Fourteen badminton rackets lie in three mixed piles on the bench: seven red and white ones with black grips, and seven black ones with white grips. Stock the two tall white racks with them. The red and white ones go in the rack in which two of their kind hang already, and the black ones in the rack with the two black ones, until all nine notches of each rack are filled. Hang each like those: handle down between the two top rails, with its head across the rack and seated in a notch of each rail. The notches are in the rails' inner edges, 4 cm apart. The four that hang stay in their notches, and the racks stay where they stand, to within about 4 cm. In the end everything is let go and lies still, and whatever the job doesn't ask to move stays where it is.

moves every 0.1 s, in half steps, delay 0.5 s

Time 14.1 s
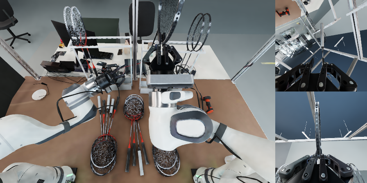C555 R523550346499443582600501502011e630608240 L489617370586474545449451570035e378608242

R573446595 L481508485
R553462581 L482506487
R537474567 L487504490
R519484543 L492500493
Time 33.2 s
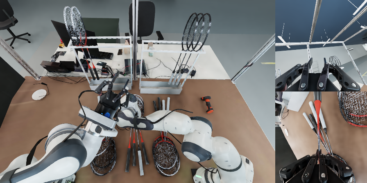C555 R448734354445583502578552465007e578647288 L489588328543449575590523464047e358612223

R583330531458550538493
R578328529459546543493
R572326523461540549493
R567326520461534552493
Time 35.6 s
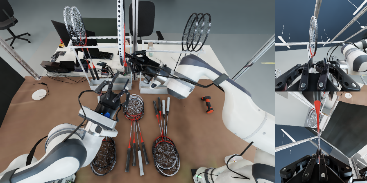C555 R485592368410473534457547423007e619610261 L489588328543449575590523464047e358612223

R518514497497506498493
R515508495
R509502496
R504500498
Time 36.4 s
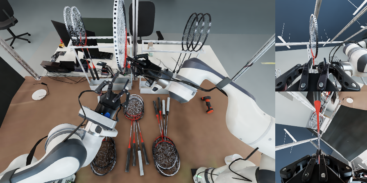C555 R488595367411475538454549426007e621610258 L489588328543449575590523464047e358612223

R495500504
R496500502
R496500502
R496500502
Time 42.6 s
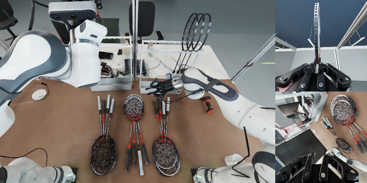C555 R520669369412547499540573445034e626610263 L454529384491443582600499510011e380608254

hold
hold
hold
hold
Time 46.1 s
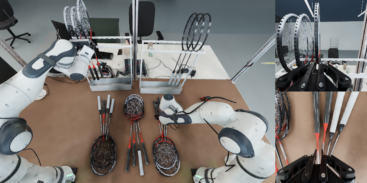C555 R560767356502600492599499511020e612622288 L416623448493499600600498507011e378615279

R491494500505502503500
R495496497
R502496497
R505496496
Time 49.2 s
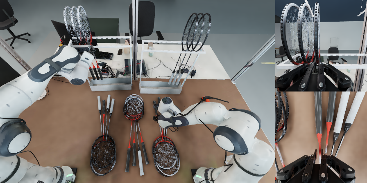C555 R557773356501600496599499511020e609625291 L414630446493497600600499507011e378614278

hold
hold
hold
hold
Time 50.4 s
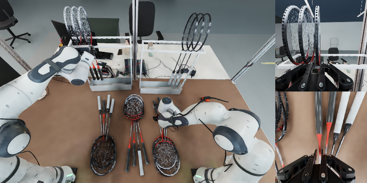C555 R557773356501600496599499511020e609626291 L414630446493497600600498507024e378614277

R497504505502500501480 L515500373504498500500
R497504505500500500480 L521498367508496502500
R498504503499500502484 L536494369514494503518
R496504502499500502493 L545490373518494505518
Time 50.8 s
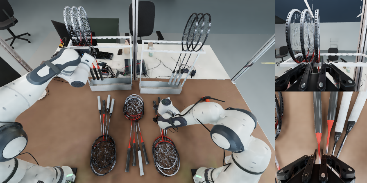C555 R557777355502600495599499511020e608627293 L416630441493496600600499506029e377612273

R497480501499500502493 L553488383522492506515
R499454502499500502493 L557484392525492505506
R497406501 L560482399527492506500
R498362496498504503493 L560482403524492507500
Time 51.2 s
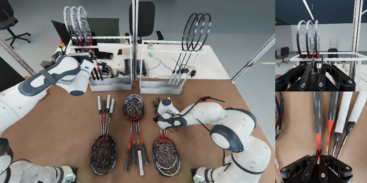C555 R557778355501600496599499511008e607627293 L419628426493493600600500507030e376609260

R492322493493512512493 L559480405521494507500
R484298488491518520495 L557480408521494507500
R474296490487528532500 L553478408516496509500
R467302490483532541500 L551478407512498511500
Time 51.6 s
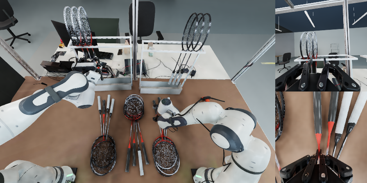C555 R556776356501600497599499511008e608626292 L430624409491479597599503510047e375608249

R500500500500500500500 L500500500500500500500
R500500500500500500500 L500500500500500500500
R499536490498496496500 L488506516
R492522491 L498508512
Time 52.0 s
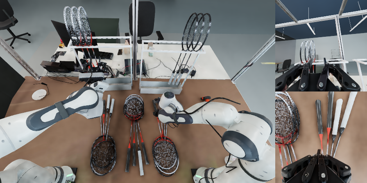C555 R553754360495600497600505503001e613620284 L441620395491465593599505512047e376608244

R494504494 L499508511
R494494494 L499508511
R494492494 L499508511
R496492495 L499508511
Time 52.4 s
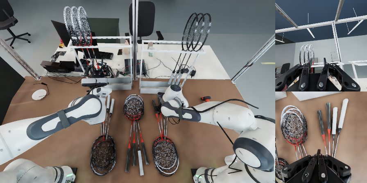C555 R552742362488599497599512495001e618615277 L446617388493460591599507511047e375608241

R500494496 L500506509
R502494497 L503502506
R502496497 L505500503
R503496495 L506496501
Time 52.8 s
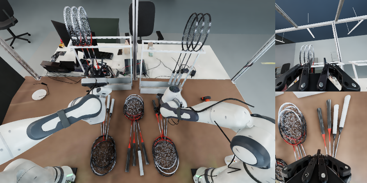C555 R551744361488599497599512495001e617616279 L446617388493460591599507511047e375608242

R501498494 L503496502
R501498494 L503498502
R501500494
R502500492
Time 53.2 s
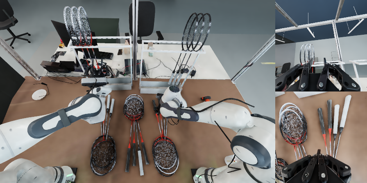C555 R551744362487599497599513495001e617616279 L445618389492461592599507511047e376608242

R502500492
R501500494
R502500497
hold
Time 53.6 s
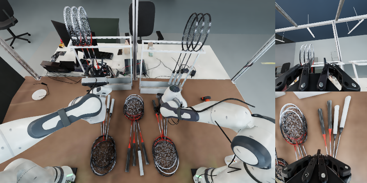C555 R551743362487599497599513495001e617616279 L446618389492461592599506511047e376608243

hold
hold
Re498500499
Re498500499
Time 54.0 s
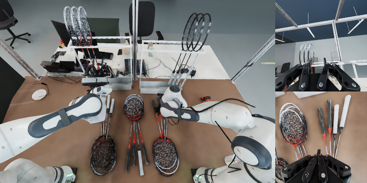C555 R551743361487599497599513494001e617616279 L446618390492461592599506511047e376608243

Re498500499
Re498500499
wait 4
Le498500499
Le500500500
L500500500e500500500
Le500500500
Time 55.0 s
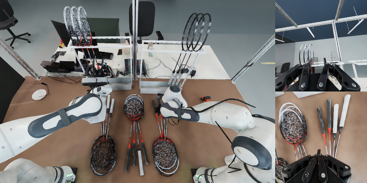C555 R551743361487599496599513494001e617616278 L446618390493461592599507511047e376608243

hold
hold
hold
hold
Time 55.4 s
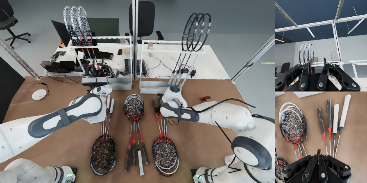C555 R551743361487599496599513495001e617616278 L446618390492461592599507511047e376608243

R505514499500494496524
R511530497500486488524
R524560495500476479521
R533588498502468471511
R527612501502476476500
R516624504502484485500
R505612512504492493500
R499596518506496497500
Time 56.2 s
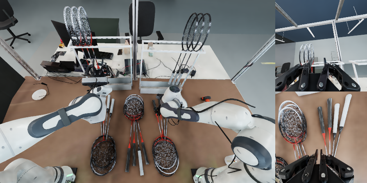C555 R552744360489599495599511498019e616616279 L446618390492461592599507511047e376608243

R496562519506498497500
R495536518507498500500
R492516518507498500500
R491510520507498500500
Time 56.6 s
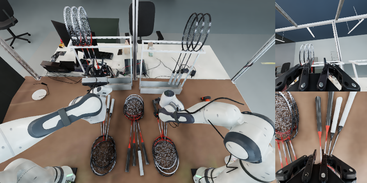C555 R556758357500600493600501509025e613620284 L446618390492461592599507511047e376608243

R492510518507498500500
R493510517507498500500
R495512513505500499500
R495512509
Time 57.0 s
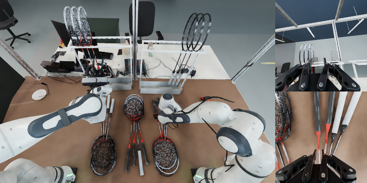C555 R557766357501600492600500510025e611623289 L446618390492461592599507511047e376608243

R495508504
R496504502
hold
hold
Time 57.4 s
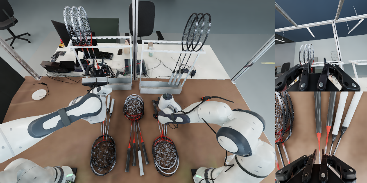C555 R556766358501600494599500511025e610623289 L446618390492461592599507511047e376608243

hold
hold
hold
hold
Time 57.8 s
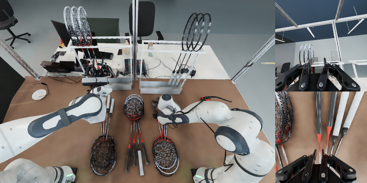C555 R556768359501600495599499511025e610624290 L446618390492461592599507511047e376608243

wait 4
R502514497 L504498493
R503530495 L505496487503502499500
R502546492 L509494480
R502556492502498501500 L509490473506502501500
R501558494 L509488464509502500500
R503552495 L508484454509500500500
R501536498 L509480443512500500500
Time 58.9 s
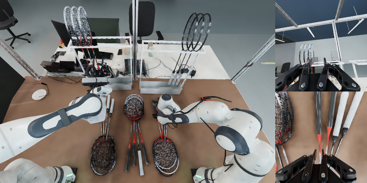C555 R556768359501600495599499510025e610625291 L446618389492461592599507511047e376608243

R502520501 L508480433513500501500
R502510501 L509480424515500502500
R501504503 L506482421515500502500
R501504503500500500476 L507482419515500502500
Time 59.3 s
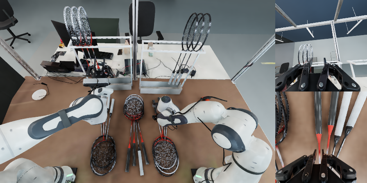C555 R556774358501600495599499511025e608627293 L449618388494461592599507509047e376608242

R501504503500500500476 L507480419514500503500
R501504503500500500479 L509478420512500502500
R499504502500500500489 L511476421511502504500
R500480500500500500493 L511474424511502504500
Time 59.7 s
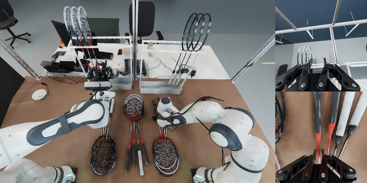C555 R556777358501600495599499511025e607629295 L453615381496457590599506508047e375608240

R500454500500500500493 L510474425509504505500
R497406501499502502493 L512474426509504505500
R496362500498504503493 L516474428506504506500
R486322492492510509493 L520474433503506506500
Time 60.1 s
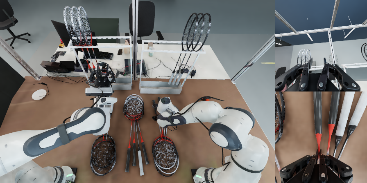C555 R556778358501600495599499511008e607628295 L458612372498453588600507506047e374608236

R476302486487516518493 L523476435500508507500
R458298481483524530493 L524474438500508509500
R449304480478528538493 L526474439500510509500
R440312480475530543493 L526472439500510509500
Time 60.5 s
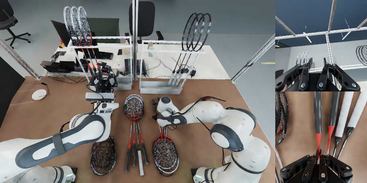C555 R556773359501600497599500511008e609627293 L462608363502451587600509503047e372609232

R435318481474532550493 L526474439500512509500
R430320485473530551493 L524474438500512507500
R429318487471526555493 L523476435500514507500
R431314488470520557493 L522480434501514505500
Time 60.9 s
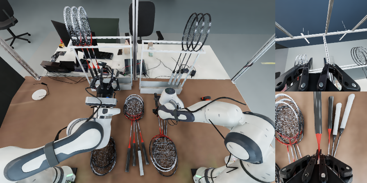C555 R551747361492600495600508499008e615618282 L468604355507451587599512499047e369610228

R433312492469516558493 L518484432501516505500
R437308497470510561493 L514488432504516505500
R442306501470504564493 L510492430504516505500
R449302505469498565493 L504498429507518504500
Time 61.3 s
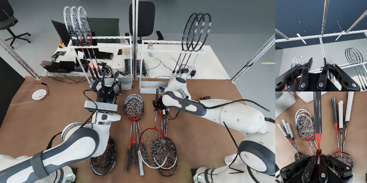C555 R541722361468594489593529478008e620613273 L473601347515453587598516492047e366611224

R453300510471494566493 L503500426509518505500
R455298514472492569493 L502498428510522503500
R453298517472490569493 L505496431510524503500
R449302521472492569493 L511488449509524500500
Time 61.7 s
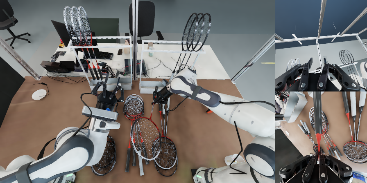C555 R532696362442580482578548461008e623612270 L478597337523453585597518484047e362613220

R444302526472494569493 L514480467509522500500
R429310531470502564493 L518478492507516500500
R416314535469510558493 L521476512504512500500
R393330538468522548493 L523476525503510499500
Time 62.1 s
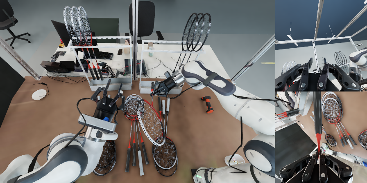C555 R526669364421556474560562451008e625612272 L482596327532452582594521475047e358614217

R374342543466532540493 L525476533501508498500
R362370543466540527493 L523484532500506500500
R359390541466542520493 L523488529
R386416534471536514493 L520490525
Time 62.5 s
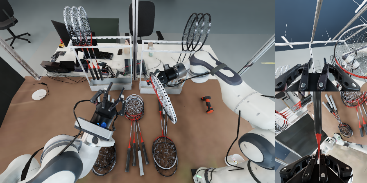C555 R517644368408525471539570440008e624614277 L485593322540450577592523468047e355615216

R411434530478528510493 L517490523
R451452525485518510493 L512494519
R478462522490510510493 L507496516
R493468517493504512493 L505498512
